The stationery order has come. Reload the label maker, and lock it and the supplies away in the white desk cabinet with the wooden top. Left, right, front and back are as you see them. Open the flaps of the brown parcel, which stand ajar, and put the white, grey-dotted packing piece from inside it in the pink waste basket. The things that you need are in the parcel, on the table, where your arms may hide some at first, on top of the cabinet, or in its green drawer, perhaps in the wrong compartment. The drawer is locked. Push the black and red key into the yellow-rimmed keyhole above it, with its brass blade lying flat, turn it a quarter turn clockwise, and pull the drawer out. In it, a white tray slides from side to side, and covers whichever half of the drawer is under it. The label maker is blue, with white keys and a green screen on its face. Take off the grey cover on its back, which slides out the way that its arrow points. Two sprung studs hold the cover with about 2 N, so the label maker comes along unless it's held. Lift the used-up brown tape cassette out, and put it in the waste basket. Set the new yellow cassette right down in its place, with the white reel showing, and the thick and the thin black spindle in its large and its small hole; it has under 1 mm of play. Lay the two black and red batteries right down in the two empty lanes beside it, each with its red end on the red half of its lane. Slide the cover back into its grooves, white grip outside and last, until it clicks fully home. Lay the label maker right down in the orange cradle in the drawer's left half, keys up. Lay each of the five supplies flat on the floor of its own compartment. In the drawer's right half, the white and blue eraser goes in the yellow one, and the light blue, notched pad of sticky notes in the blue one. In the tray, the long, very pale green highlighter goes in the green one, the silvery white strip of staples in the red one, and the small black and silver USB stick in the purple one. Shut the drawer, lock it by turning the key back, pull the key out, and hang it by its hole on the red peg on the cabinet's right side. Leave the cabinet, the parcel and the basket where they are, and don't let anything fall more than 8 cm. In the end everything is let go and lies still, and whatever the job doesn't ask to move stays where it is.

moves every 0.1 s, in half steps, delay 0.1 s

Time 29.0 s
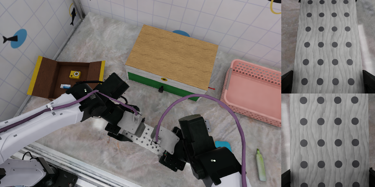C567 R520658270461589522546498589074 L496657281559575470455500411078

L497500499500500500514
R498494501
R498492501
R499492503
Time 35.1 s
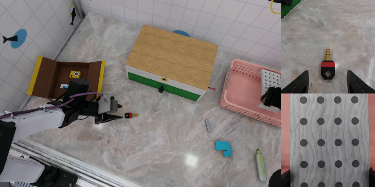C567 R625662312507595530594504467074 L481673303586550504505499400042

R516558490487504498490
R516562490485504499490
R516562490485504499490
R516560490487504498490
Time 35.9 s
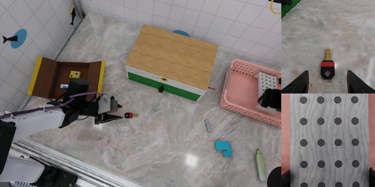C567 R625666312505596527594504467074 L480673303586550504505499400042

R515540488488504496490
R513540489488504496490
R511538490490504497490
R508526493493502498490
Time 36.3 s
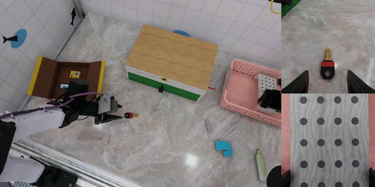C567 R626670311506597523594502466074 L480673303586550504505499400042

R507510495
R504504499
hold
hold
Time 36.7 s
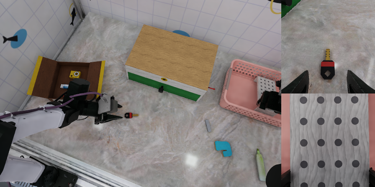C567 R627671310507597522594501465074 L480673303586550504505499400042

hold
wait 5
R498500501500500500517 L518516504505500496500
R498500501500500500517 L538530510509502495500
R498500501500500500513 L545540511511502494500
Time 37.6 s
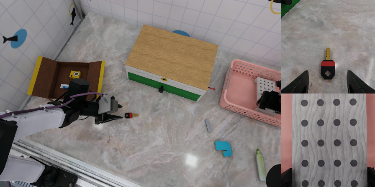C567 R627671310508597523594501465083 L481675303586550504505498400042

L546532515512500493500
R497472497504500499500 L534518517512498493500
R497442499511500494500 L525512516511496496500
R497438499511500494500 L518504515511498496500
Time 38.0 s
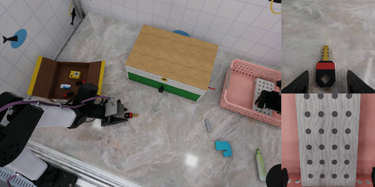C567 R627672310507597522594501465090 L485684303587550503505497400042

R501406502518500491500 L514502510508498497500
R503378508523500487500 L510504505506498498500
R503366508525500487500 L510504503
R505384507521500488500 L510502503
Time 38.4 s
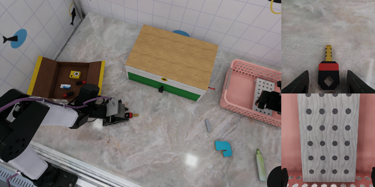C567 R627668310509597524594500465090 L486685303587550503505498400042

R502398506519500489500 L510500503504500501500
R501408504517500489500 L510500503
R503404503517500489500 L509500501
R501398504519500489500 L507500502
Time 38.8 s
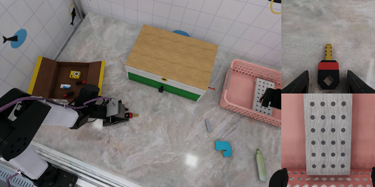C567 R627663310511596528594500465090 L486685303587550504505498400042

R501400504519500489500 L507502502
R501402504517500489500 L509502501
R501404504517500489500 L509502501
R501406502518500491500 L507502502
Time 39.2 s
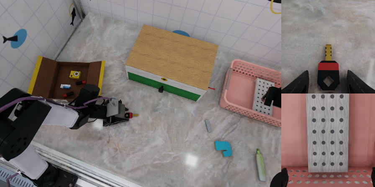C567 R627659311512595530594499465090 L486685303587550504505498400042

R498408501516500492500 L503502503
R500412500516500492500
R500414500516500490500
R499418498514500491500
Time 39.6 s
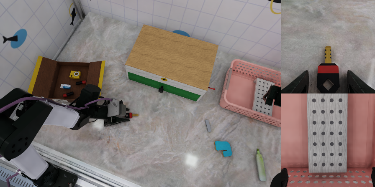C567 R627657311513594531594499465090 L487686303587550504505500400042

R499418498514500493500
R497422499514500493500
R497428499512500493500
R499446498509500495500
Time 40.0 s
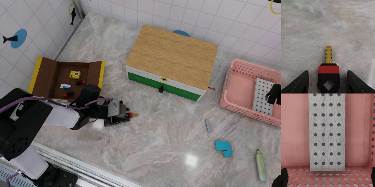C567 R627652311515593534594498465090 L487686303587550504505500400042

R499476498
R499504496
R499520496
R499520498
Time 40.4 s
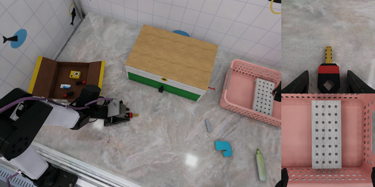C567 R627645311517591538594497465090 L487686303587550504505500400042

R500518500
R501516502
R501516502
R501516502
R501516502
R501516502
R501514502
R501514502
R501514502
R501512502
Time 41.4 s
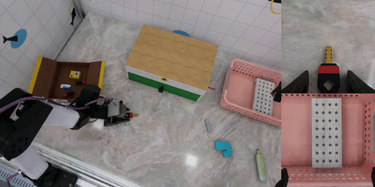C567 R627646311516591537594498465090 L487686303587550504505500400042

R500506500
hold
hold
hold
L500502500498500501470
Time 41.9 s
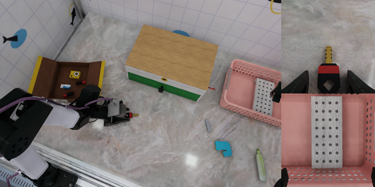C567 R627647311516592537594498465090 L487686303587550504505500400042

L500502500498500501470
L499502496498500501484
L499502496497500499489
R501494502 L499502496497500499489
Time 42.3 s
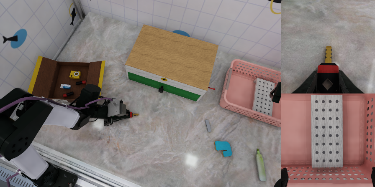C567 R627648311516592536594498465090 L487686304587550505506500400023

R501494504 L499502496497500499489
R501494504 L503468503507502495490
R501494502 L508436510517502489490
R501494504 L512410517526502484490
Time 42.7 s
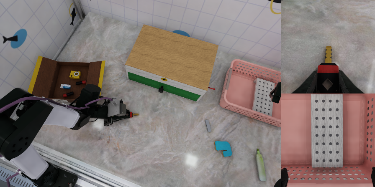C567 R627648310516592536594498465090 L487685304586550505506500400023

R501494502 L517386524537502478490
R501494502 L528392524526488489490
R501494502 L535410521511476500490
R501494502 L542428517499466509490
